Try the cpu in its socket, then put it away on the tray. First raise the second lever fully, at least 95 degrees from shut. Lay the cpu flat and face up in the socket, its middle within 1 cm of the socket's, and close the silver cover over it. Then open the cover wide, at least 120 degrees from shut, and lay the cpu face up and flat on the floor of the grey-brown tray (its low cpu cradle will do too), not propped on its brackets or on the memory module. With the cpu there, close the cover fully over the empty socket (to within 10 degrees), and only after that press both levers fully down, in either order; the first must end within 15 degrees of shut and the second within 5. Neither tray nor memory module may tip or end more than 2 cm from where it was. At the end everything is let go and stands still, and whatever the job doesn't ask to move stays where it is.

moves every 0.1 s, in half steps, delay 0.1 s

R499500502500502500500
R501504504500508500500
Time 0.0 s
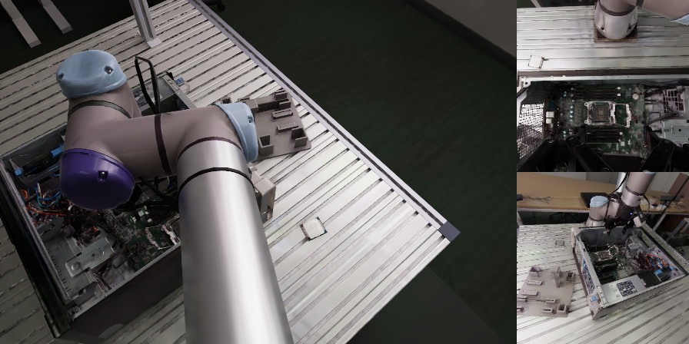C561 R451665317505599489419498442083

R503508511502520499500
R505514518504532499500
R507518527507546498500
R511524534507558498500
R514528541507570496500
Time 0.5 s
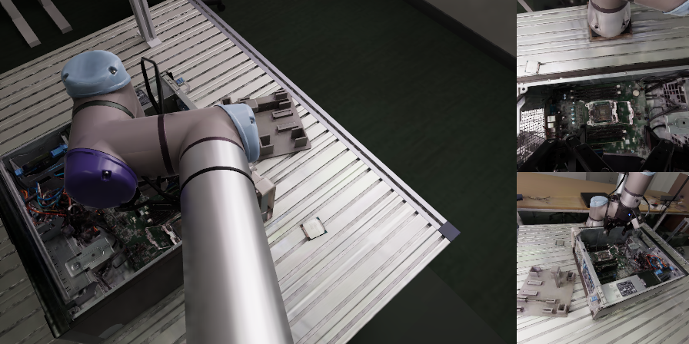C561 R452666319505599490411500454083

R517532546509580496500
R517536550509588496500
R519538551509596496500
R523540554511600499500
R525542552511602499500
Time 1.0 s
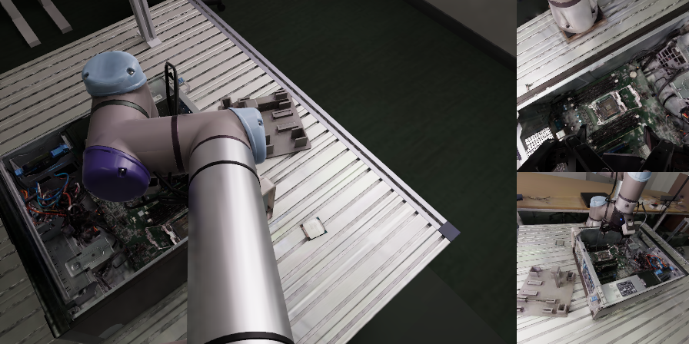C561 R454671326503600493400503497083

R525542552511602499500
R528540551509602498500
R526538549508598500500
R527536545506594500500
R524534540506586500500
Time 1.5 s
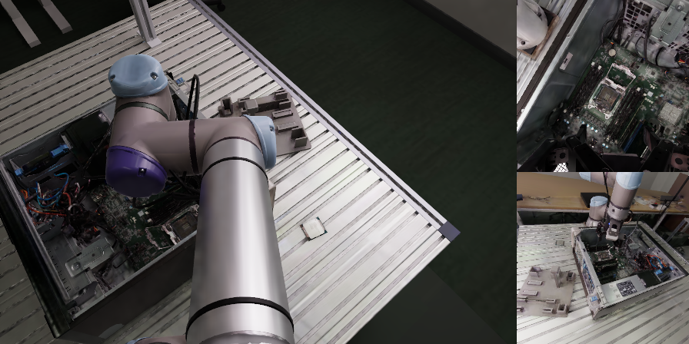C561 R458677333501600496410503543083

R524530535506578500500
R521526531506566502500
R516522525504554501500
R512516518504538501500
R507510512502524501500
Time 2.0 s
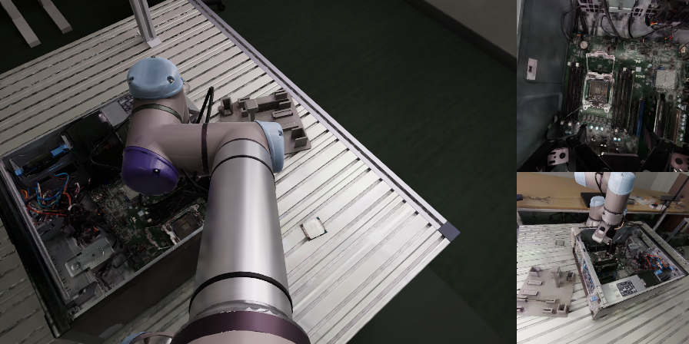C561 R461681338500600499433501574083

R504506507502514501500
R503504505502508501500
hold
hold
hold
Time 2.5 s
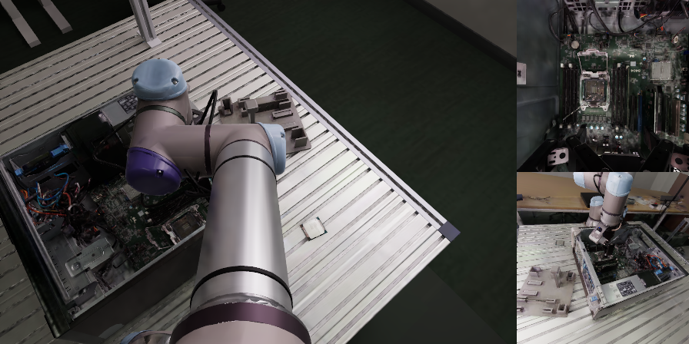C561 R462682339500600500439500579083

hold
hold
hold
R501512498498500499460
R501524498498500499460
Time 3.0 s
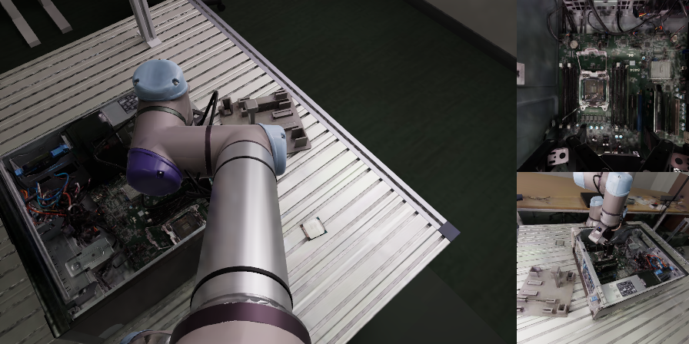C561 R462682339500600500440500580083

R501534498500500500460
R501542498
R501546498500500500460
R500548500500500500460
R500548500500500500460
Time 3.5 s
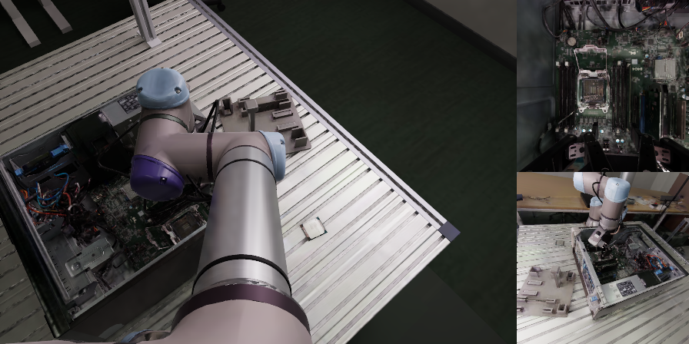C561 R462688339500600500440500580043

R500548500500500500460
R500538500500500500461
R501526498500500500470
R499528498500500500483
R499532498500500500494
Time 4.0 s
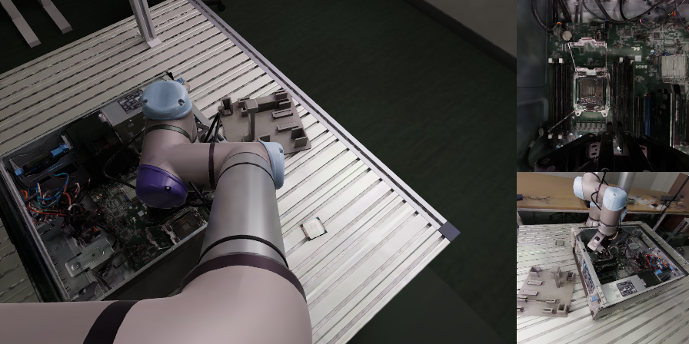C561 R462694339500600500440500580002

R491522494
R485512488
R481494487
R478478488
R478466488
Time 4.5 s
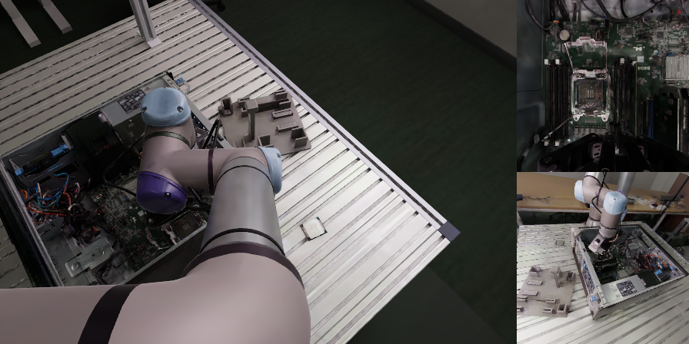C561 R461696338500600500440500580000

R478460488
R477458485
R475460485
R472462482
R470464480
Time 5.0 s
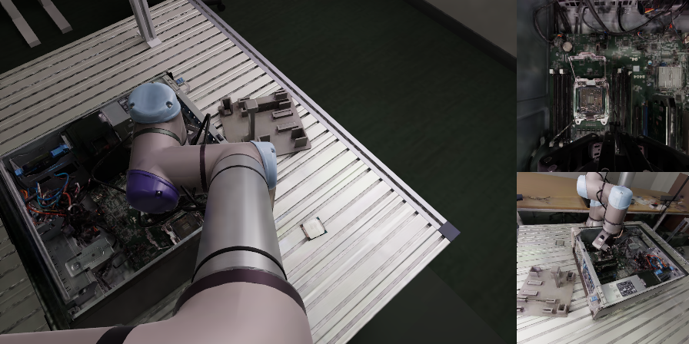C561 R457690336500600500440500580000

R466468478
R465470476
R463474475
R464476474
R462480473
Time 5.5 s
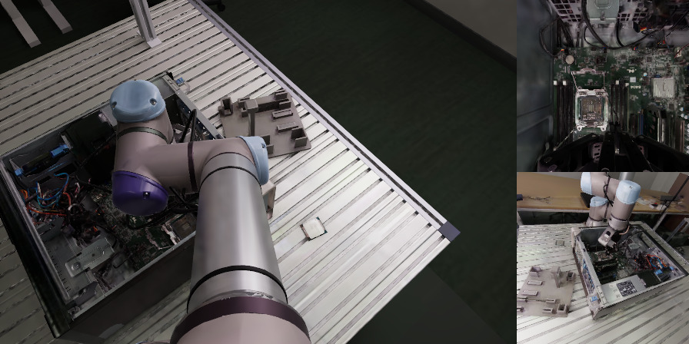C561 R452686332500600500440500580000

R462482473
R460486472
R460488472
R468492479
R471494478
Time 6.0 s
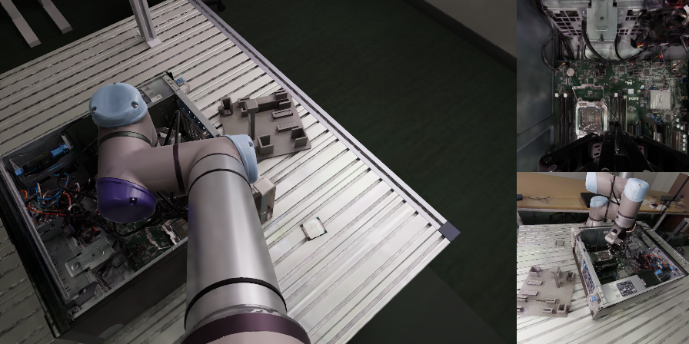C561 R447684329500600500440500580000

R473496478
R478498482
R481498485
R485500486
R491500489
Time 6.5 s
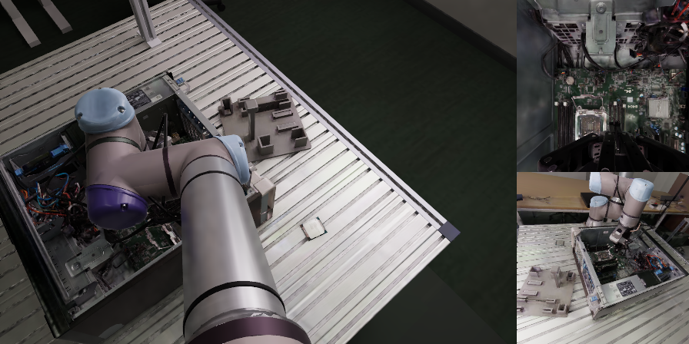C561 R442684326500600500440500580000

R492500492
R495500495
R497500495
R506492500
R513486506
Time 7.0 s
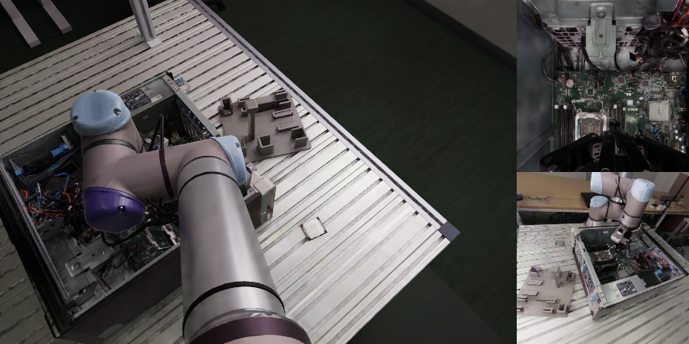C561 R442684325500600500440500580000

R513474506498498499540
R511464505498498499540
R507456504500498500540
R504452501500500500540
R502460501500500500540
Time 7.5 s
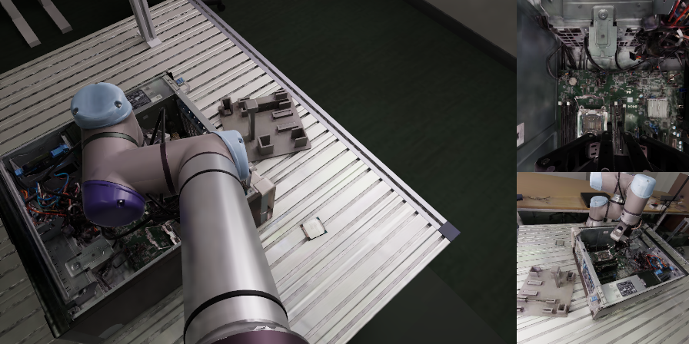C561 R443680326500600500439500580020

R502472501500500500540
R502482501500500500528
R502490501500500500522
R502494501500500500519
R500496500500500500509
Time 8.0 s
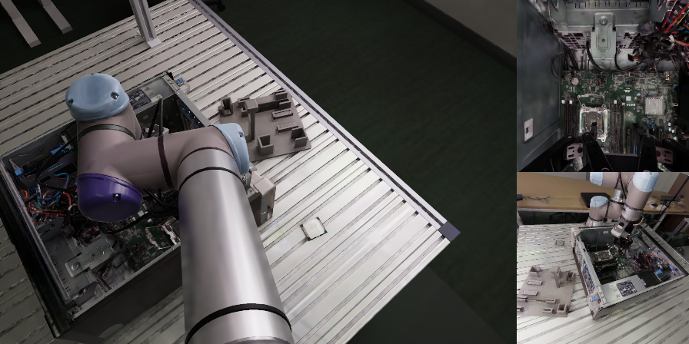C561 R443677326500600500440500580057

hold
hold
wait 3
R509498505
R538490519
R581476537
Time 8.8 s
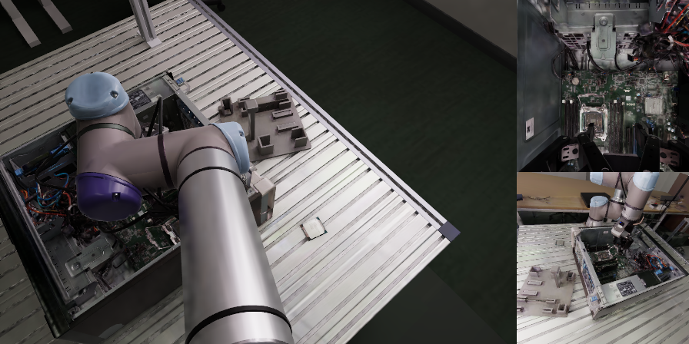C561 R444676326500600500439500580062

R630460554
R680446561
R721434558
R747428544
R698442527
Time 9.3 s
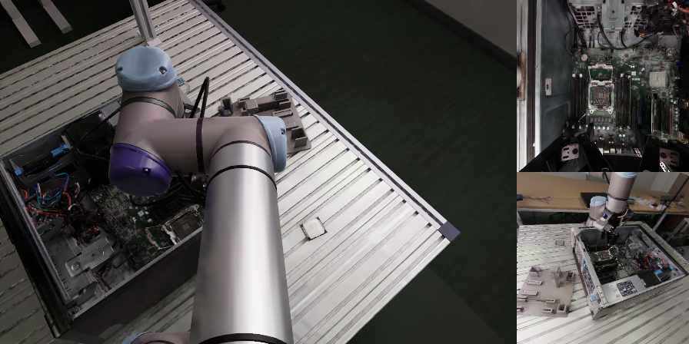C561 R464670334500600500439500580062

R701442509
R693442490
R690442479
R674446471
R635458470
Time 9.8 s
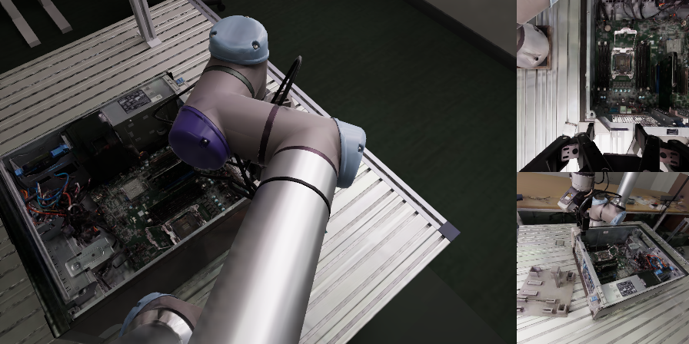C561 R495661336500600500440500580062

R589472477
R552484485
R527492491
R514496495
R504498499
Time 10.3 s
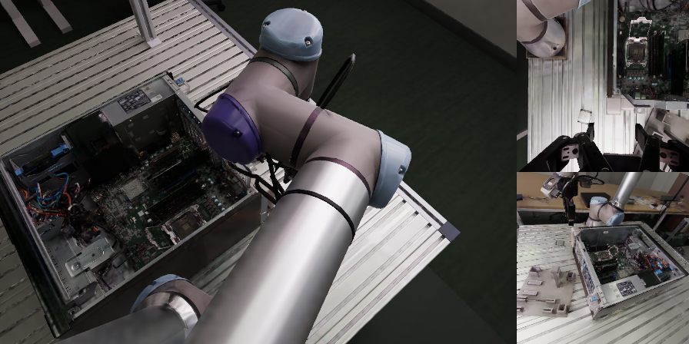C561 R509656332500600500440500580062

R500500500
R498502501
R495502503
R495502503
R496502501
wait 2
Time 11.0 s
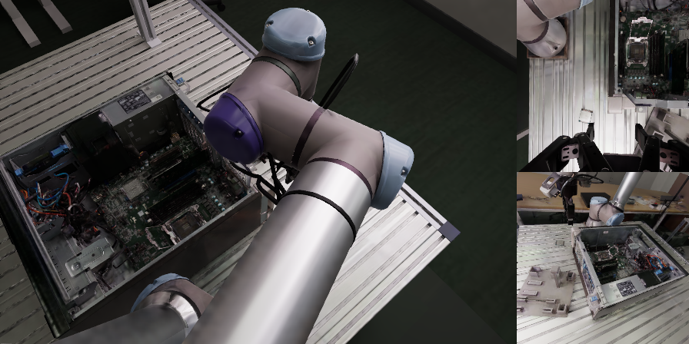C561 R509656332500600500440500580062

R514520502500502500500
R550566499500510500500
R593628486500520500500
R628684464500530500500
R641718439500536500500
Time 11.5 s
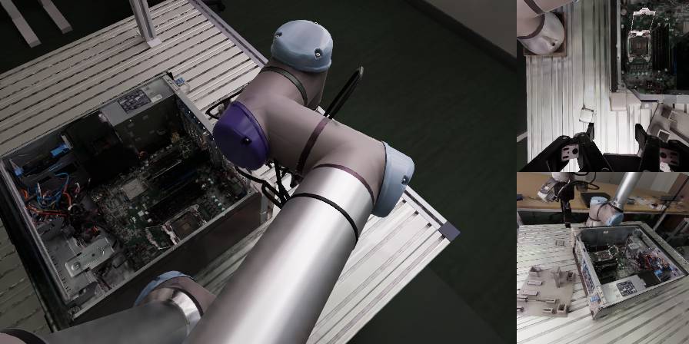C561 R515666332500600500444500583062

R611676443500530500500
R594664430500528500500
R567626437500522500500
R544586452500516500500
R527554468500510500500
